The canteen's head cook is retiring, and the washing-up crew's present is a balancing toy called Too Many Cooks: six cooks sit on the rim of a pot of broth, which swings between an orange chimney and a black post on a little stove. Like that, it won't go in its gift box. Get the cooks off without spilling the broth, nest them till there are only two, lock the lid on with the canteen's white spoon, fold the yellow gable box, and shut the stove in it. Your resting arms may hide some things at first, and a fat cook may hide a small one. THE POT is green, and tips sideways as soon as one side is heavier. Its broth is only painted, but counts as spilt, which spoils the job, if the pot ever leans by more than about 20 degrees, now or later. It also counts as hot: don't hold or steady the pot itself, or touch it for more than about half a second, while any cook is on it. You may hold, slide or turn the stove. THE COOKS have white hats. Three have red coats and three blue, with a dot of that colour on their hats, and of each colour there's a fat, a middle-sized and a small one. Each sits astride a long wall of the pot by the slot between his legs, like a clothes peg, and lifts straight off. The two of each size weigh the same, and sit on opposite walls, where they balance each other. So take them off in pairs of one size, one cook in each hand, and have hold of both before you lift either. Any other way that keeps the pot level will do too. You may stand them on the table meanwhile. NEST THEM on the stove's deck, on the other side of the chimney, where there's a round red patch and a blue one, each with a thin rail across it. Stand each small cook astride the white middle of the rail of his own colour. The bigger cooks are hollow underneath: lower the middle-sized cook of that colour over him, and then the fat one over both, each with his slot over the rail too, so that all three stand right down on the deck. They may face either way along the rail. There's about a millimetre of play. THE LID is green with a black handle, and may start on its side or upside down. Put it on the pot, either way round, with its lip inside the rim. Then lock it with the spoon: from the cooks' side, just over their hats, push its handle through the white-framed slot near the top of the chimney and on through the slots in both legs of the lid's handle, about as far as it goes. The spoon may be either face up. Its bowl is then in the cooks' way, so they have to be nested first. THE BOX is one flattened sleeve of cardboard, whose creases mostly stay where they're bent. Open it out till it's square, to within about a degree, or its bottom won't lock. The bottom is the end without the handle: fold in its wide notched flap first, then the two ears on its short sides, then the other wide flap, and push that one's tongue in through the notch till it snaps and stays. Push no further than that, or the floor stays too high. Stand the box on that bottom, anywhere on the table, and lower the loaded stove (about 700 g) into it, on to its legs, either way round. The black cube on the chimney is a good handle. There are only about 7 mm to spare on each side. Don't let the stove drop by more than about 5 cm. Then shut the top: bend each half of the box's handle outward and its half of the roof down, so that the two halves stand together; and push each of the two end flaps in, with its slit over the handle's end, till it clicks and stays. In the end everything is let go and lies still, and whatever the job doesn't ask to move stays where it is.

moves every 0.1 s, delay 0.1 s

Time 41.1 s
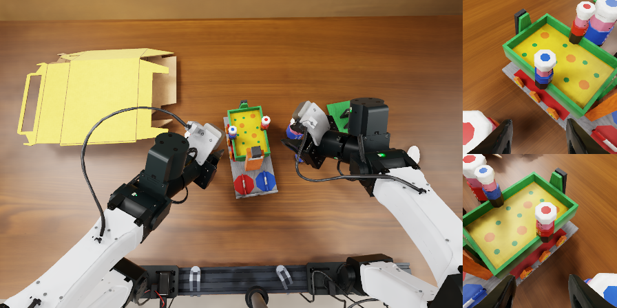C573 R533667314434561543556502583040 L493665306550560562579498439039

R491488514501504499500 L508491513500497502500
R492488514502504499500 L506492512500497502500
R492487514502504499500 L506492511500497502500
R492487514502503499500 L507492511500497501500
